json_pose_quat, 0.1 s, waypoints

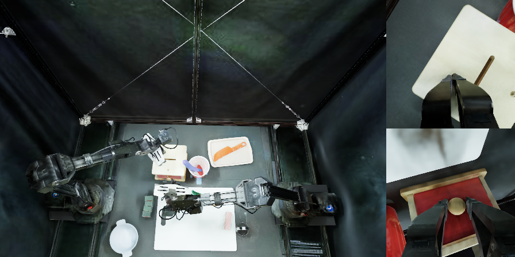R 89 113 56, 57 21 -79, 1 96 27, 23. L 213 140 122, 29 -43 -86, -85 -53 -2, 0. Camera -208 9 1232, 44 -1 -90, 2 -100 1
{"right": {"position": [0.089, 0.113, 0.056], "rotation": [0.298, 0.045, 0.945, 0.127], "gripper": 0.023}, "left": {"position": [0.213, 0.140, 0.122], "rotation": [0.121, 0.843, -0.467, 0.237], "gripper": 0.000}}

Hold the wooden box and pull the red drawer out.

{"right": {"position": [0.045, 0.113, 0.056], "rotation": [0.302, 0.048, 0.944, 0.127], "gripper": 0.000}, "left": {"position": [0.209, 0.145, 0.110], "rotation": [0.115, 0.846, -0.471, 0.221]}}
